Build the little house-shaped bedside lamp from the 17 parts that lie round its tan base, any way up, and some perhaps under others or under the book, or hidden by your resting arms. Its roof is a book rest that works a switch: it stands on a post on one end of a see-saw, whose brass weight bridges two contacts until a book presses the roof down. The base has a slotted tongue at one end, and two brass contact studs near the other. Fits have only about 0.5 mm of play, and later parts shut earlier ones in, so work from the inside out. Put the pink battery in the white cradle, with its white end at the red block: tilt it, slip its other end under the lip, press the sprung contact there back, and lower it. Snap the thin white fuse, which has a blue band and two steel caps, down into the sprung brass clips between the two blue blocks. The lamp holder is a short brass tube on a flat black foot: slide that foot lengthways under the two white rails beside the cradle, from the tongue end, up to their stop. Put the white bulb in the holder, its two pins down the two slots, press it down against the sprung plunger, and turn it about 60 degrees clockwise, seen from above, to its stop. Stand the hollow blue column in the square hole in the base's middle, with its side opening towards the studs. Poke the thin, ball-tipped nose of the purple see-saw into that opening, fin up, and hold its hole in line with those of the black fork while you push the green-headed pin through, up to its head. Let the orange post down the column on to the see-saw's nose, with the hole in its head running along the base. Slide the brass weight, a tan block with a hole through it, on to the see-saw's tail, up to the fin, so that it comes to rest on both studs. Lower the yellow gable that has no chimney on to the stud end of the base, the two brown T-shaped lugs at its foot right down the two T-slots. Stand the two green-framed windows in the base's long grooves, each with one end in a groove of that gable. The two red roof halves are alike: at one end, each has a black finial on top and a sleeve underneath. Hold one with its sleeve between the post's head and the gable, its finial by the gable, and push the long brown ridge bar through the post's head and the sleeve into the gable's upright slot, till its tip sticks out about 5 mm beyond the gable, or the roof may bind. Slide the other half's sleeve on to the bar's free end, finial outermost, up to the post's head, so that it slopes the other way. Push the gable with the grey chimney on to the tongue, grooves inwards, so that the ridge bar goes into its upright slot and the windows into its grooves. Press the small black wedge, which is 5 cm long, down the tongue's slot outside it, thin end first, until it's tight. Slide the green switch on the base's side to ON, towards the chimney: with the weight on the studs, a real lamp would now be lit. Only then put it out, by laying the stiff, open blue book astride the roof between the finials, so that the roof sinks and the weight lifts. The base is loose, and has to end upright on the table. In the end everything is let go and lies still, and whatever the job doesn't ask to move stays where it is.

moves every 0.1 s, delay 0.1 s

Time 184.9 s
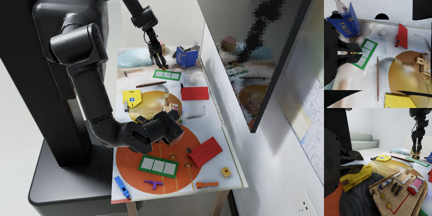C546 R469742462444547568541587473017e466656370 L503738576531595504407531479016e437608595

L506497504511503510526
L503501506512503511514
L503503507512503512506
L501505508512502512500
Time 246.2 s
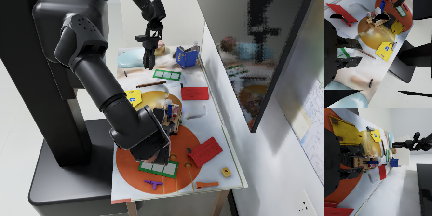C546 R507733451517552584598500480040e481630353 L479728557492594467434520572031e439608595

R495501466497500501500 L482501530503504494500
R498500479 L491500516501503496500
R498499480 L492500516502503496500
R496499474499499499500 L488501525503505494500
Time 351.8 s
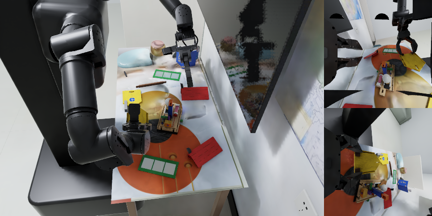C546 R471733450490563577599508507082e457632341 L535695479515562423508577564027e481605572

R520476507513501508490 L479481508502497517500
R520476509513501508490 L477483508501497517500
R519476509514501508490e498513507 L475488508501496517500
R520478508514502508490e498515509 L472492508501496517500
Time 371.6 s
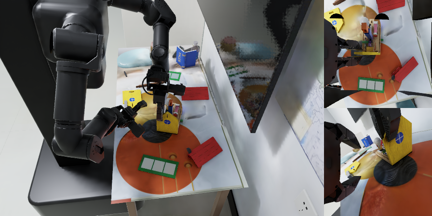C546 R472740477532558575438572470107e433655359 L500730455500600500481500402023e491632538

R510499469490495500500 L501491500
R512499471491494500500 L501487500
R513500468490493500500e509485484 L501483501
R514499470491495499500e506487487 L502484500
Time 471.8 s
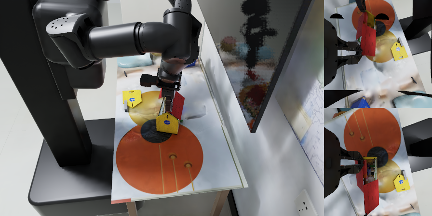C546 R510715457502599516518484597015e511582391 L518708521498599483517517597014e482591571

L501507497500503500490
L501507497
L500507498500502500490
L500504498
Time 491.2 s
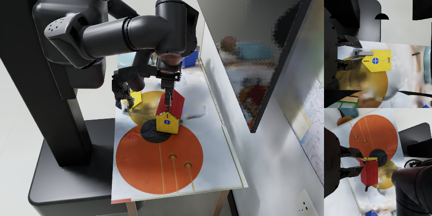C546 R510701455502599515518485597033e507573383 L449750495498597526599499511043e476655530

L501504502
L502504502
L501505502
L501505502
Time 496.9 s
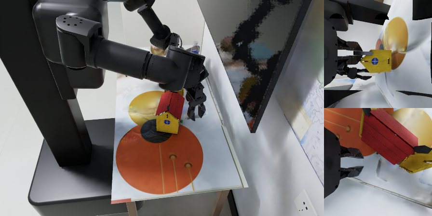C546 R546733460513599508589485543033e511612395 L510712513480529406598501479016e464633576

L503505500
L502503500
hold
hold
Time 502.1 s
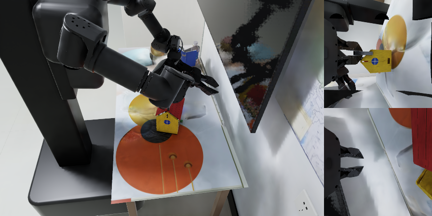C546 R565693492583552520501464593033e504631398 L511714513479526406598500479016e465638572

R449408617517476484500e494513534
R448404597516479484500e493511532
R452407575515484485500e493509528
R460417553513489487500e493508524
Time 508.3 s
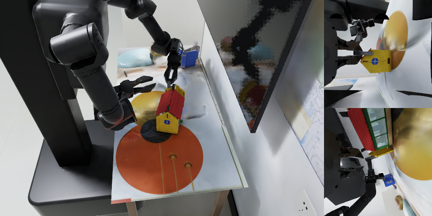C546 R490710504587506548456466583033e456668404 L511716510479525405598501479016e466640569

L498500496
L498500497
L498500496
L498500497
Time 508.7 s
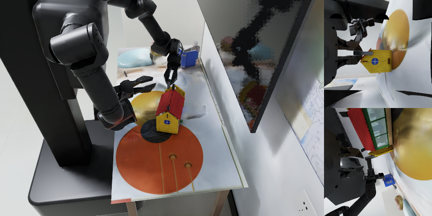C546 R490710504587506548456466583033e456668404 L511716508479525405598500479016e466640570

L498500499
hold
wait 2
L498500502
L498500504499500501490
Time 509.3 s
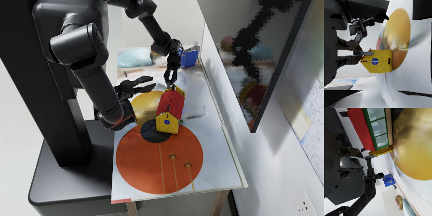C546 R490710504587506548456466583033e456668404 L510716508479525405598500479016e466640570

L498500505498499501490
L500500505497499501490
L500500504
hold
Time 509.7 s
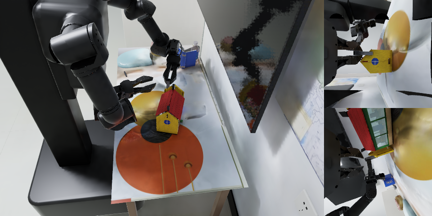C546 R490710504587506548456466583033e456668404 L509716509479521405598502479016e465642569

hold
hold
L502501500
L503501499
L503501499
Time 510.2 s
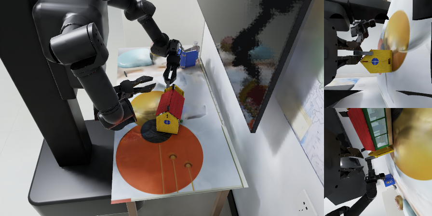C546 R490710504587506548456466583033e456668404 L510716509479521405598501479016e465642568

hold
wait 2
L501500500
L501500499500498500490
L500500498
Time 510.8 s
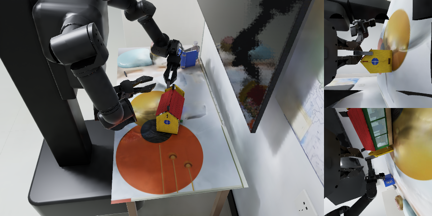C546 R490710504587506548456466583033e456668404 L510716509480521404598501479016e465643568

L499500498
L499500497
L499500496
L499500497
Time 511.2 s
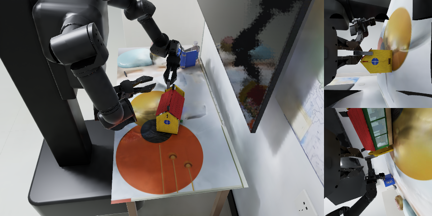C546 R490710504587506548456466583033e456668404 L510716508481521404598501481016e465642569

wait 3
L500500501
hold
L499500500499500500490
L499500499
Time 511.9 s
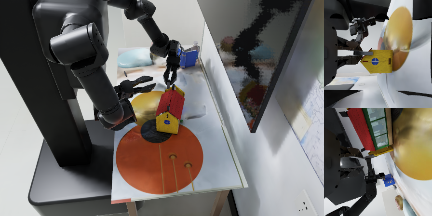C546 R490710504587506548456466583033e456668404 L510716507481521404598501481016e465642569

L499500498
L499500497
L499500497
hold
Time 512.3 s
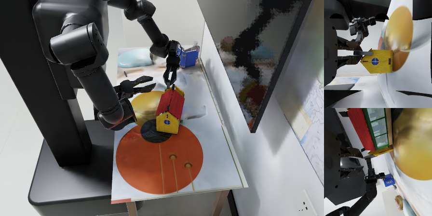C546 R490710504587506548456466583033e456668404 L510716507481520404598501481016e465642569

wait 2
L500500500
L500500501499500500490
L501499502
L501499502
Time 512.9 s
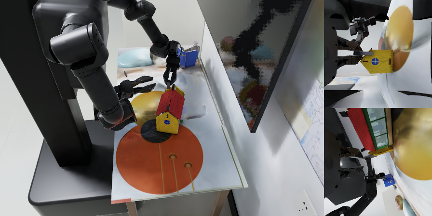C546 R490710504587506548456466583033e456668404 L510716507481520404598501481016e465643568

L500499501
L500500499499500500490
L500500498
L500500497
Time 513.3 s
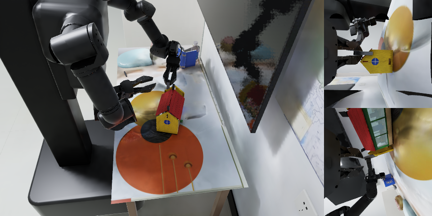C546 R490710504587506548456466583033e456668404 L510716507481519404598501481016e465643568

L500500497
L500500497
hold
hold
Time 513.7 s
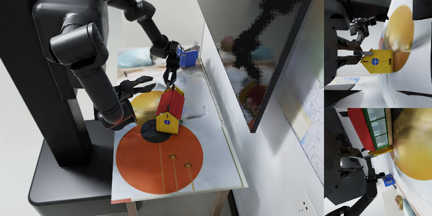C546 R490710504587506548456466583033e456668404 L509716507481519404598501480016e465643568

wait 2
L501500500499500500490
hold
L501499501
hold
L501499502
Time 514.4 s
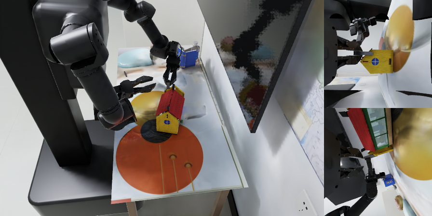C546 R490710504587506548456466583033e456668404 L510716507480518404598501480016e465644567

L501499502499499500490
L501499502
L501499503
L501499502
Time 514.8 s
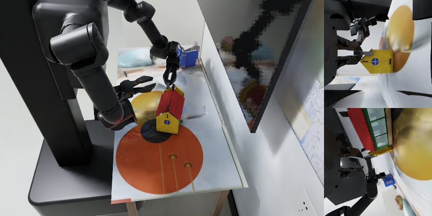C546 R490710504587506548456466583033e456668404 L509716507481517403598502481016e465644567

L501499500499500499490
L501499499
L501499498
L501499497
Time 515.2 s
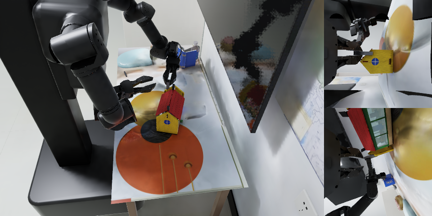C546 R490710504587506548456466583033e456668404 L509716507481517403598501481016e464645567

L501499496
L501499497
L501499499
L502499499
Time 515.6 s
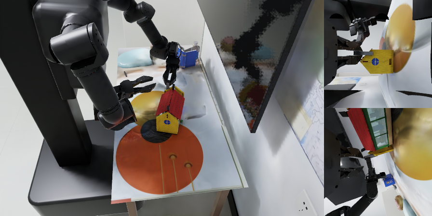C546 R490710504587506548456466583033e456668404 L509716506481517403598501481016e464645567

L502499499
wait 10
L501499499
hold
L500499499
L500499500499500500490
L500500500
hold
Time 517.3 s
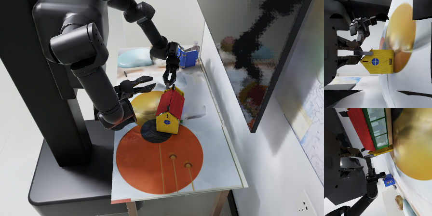C546 R490710504587506548456466583033e456668404 L509716506481516403598501481016e464645567

L501501499
hold
L502500499
hold
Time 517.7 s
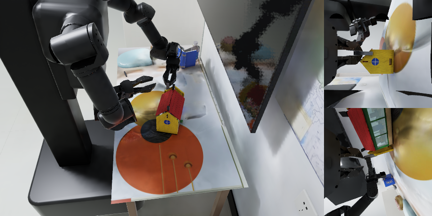C546 R490710504587506548456466583033e456668404 L509716506480516403598501480016e465645566

L502499499
L501499499
L501499500499499500490
L500499501
L499499500
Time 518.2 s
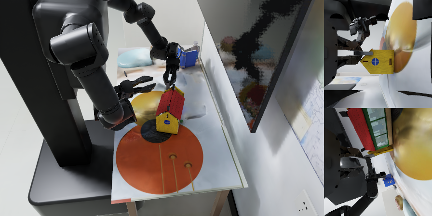C546 R490710504587506548456466583033e456668404 L509716506481516403598501481016e465645566

L499500500
hold
L500501500
hold
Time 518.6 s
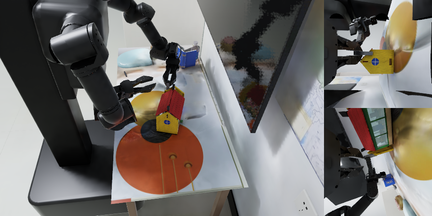C546 R490710504587506548456466583033e456668404 L509716506481515403598501481016e464645566

hold
L501500499499500500490
hold
L500500499
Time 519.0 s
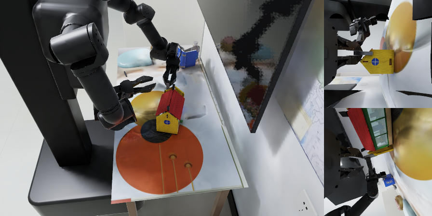C546 R490710504587506548456466583033e456668404 L509716506480515403598501480016e464646565

hold
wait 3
L500500501499500500490
L501499501498500501490
L500499502
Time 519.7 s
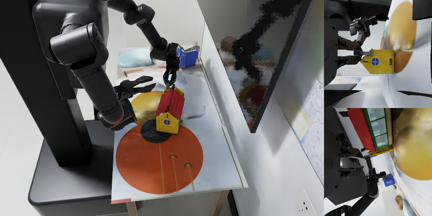C546 R490710504587506548456466583033e456668404 L509716506480514403598501480016e464647565

L500500502498500500490
L500499502
L500500502498500500490
L500499503
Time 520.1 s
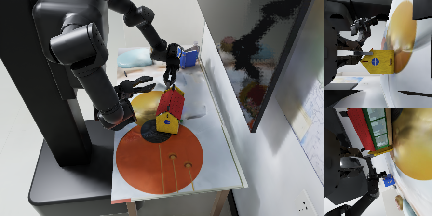C546 R490710504587506548456466583033e456668404 L509715506480511403598502480016e464649563

L500500502498499500490
L500499502
L500499502
hold
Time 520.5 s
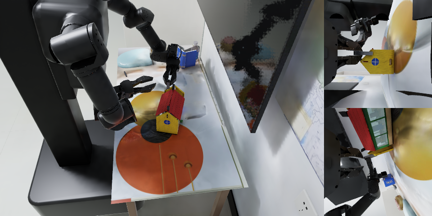C546 R490710504587506548456466583033e456668404 L510715507481510402598502481016e464650562

hold
hold
hold
hold
hold
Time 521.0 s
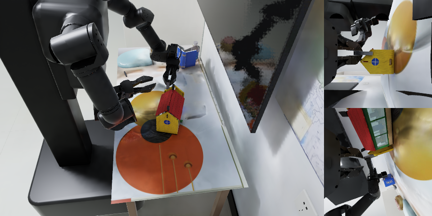C546 R490710504587506548456466583033e456668404 L509715507481510402598502481016e464650562

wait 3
L501499499
L500499498
L500500497
L500500496
L500499495
L500499494
L500499495
L500499497
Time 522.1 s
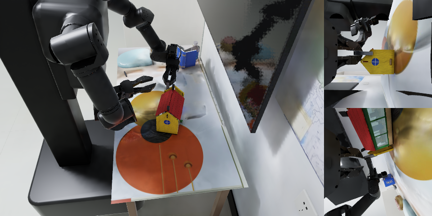C546 R490710504587506548456466583033e456668404 L509715506481509402598502481016e464650562

L500499497
L500499497
L500499498
L500499498
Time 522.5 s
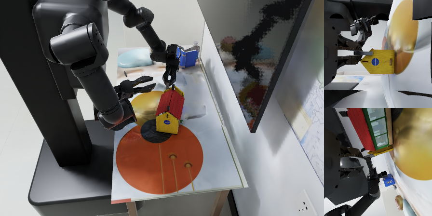C546 R490710504587506548456466583033e456668404 L509715506481509402598502481016e464649562

L500500498
L500500498
L501499498
L501499498
L501500498
L501500498
L501499498
L501499498
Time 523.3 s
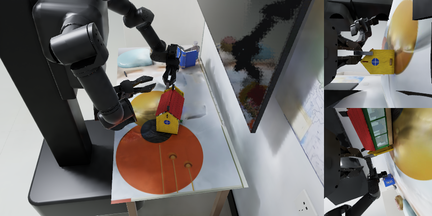C546 R490710504587506548456466583033e456668404 L509715506481509402598501481016e464650562

L501500498
L501499499
L501498500
L501498500498500500490
L501498499
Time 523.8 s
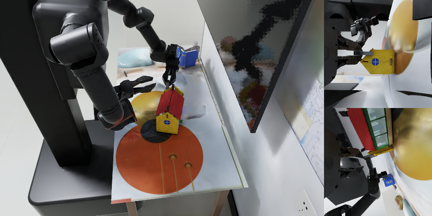C546 R490710504587506548456466583033e456668404 L509715506481509402598502481016e464650562

L502499497
L503499496
L503498496
L502498495
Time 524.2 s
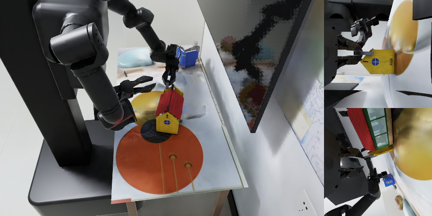C546 R490710504587506548456466583033e456668404 L508715506481509402598502481016e463650562

L502498494
L502498494
L501498494
L501498495
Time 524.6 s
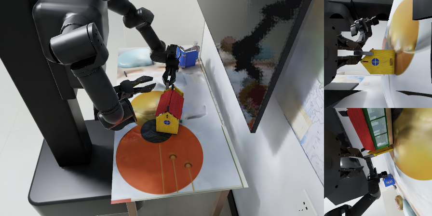C546 R490710504587506548456466583033e456668404 L508715505481508402598502481016e464650562

L502498496
L502498497
L502498497
L502499497
L502498497
L502499498
L502499498
L502499498
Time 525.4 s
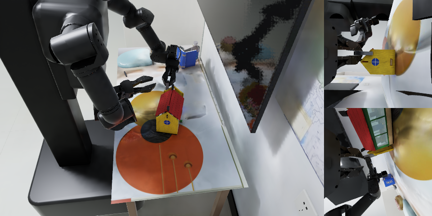C546 R490710504587506548456466583033e456668404 L508715505480508402598502480016e464650561

L502499498
L502499498
L502499498
L502499500498499500490
L502499502497499500490
L501499502499499500490
L500499502
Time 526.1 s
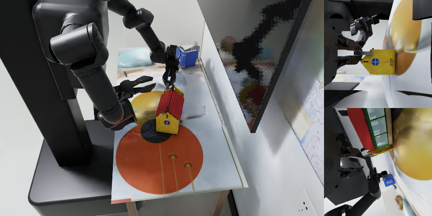C546 R491710504587506548456466583033e456668404 L509715505482507402598502482016e463651561

L500499502
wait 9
L501501500
L500501500
L500502499
L500502498
L500501497
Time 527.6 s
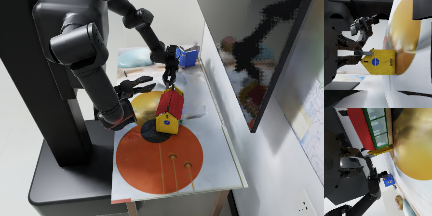C546 R491710504587506548456466583033e456668404 L509715505482507402598501482016e463651561

L500501496
L500501495
L499501495
L499500494
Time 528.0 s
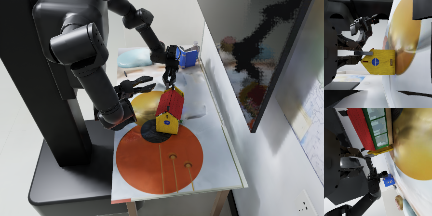C546 R491710504587506548456466583033e456668404 L509715505483507402598501483016e463651561

L499500494
L498501495
L498501496
L499501496
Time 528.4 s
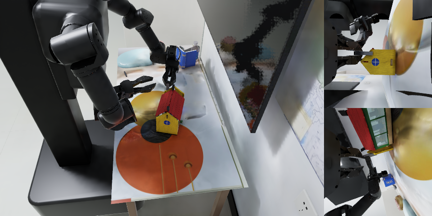C546 R491710504587506548456466583033e456668404 L509715504483507402599501483016e463651561

L499501497
L499501497
L499501497
L499501498
L499501498
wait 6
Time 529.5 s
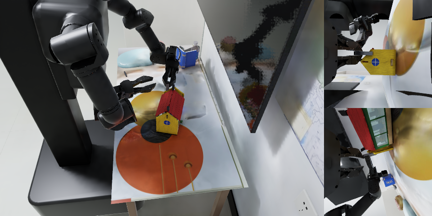C546 R491710504587506548456466583033e456668404 L509715503482506402598501482016e463651561

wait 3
L500502500
L500502502
L500502504
L500502506
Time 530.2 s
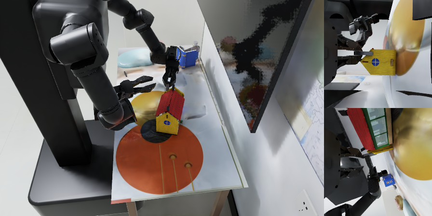C546 R491710504587506548456466583033e456668404 L509715503482506402598501482016e464651560

L501502508
L501502509
L501502509
L500500506
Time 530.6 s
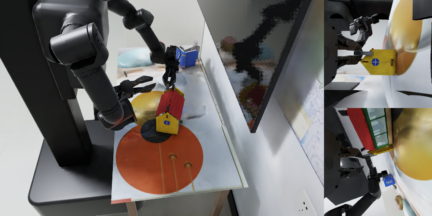C546 R491710504587506548456466583033e456668404 L509715504482507402598501482016e463651560

L500500505
L500500503
L500500501
L500500500
L499500499
L499500498
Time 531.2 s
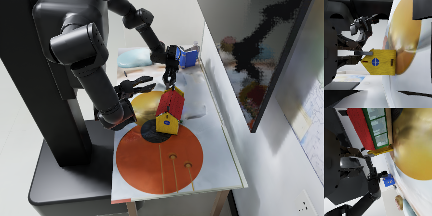C546 R491710504587506548456466583033e456668404 L509715505482507402598501482016e463651561

L499500498
L499501498
L499501499
L498500498
